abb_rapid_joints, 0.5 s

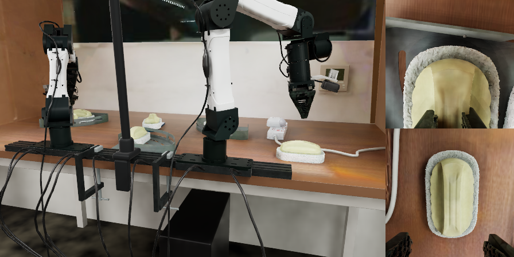R joints -51 84 68 -66 5 38, 165 -471 142, 1 -16 -99, -100 -3 -1, 51. L joints 32 127 101 -54 -18 -60, 358 549 52, -4 34 -94, 100 10 -1, 12. Camera -749 -422 288, 93 29 -22, 30 -95 0
T_ROB_R: MoveAbsJ [-51.0,83.8,67.7,-66.0,5.3,37.6], vmax, fine, tool0;
T_ROB_R: g_MoveTo 51.1;
T_ROB_L: MoveAbsJ [32.4,127.5,101.0,-54.3,-18.2,-60.5], vmax, fine, tool0;
T_ROB_L: g_MoveTo 11.7;

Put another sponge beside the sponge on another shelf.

T_ROB_R: MoveAbsJ [-51.1,83.8,67.7,-66.0,5.4,37.6], vmax, fine, tool0;
T_ROB_R: g_MoveTo 51.7;
T_ROB_L: MoveAbsJ [32.4,127.7,101.7,-54.8,-18.2,-60.6], vmax, fine, tool0;
T_ROB_L: g_MoveTo 52.1;
